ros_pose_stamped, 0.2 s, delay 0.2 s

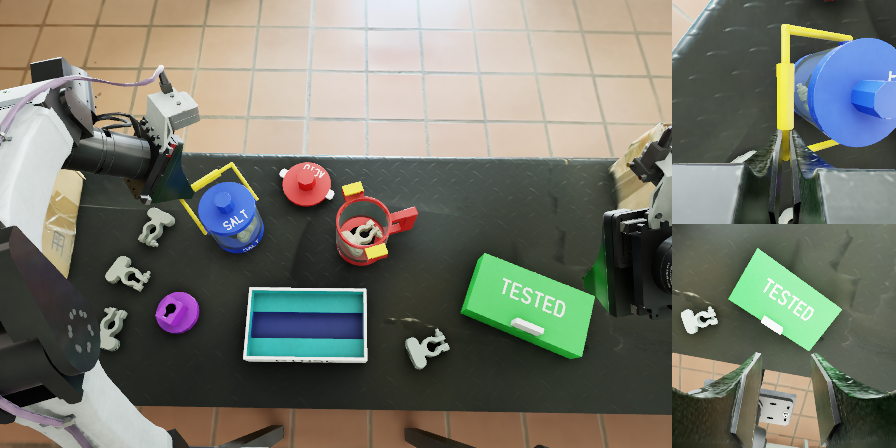R 234 -269 236, 51 11 -85, 20 -98 0, 40. L 403 265 99, 25 -60 -76, -77 -60 22, 6. Camera 102 30 702, 38 1 -93, 1 -100 0
right_pose: {position: {x: 0.2341, y: -0.2692, z: 0.2365}, orientation: {x: -0.958, y: -0.098, z: -0.269, w: 0.028}}
right_gripper: {position: 0.0400}
left_pose: {position: {x: 0.4031, y: 0.2646, z: 0.0989}, orientation: {x: 0.860, y: -0.376, z: 0.250, w: 0.239}}
left_gripper: {position: 0.0059}

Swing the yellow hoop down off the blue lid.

right_pose: {position: {x: 0.2342, y: -0.2692, z: 0.2367}, orientation: {x: -0.958, y: -0.098, z: -0.269, w: 0.027}}
right_gripper: {position: 0.0399}
left_pose: {position: {x: 0.3985, y: 0.2646, z: 0.0964}, orientation: {x: 0.863, y: -0.373, z: 0.240, w: 0.242}}
left_gripper: {position: 0.0022}
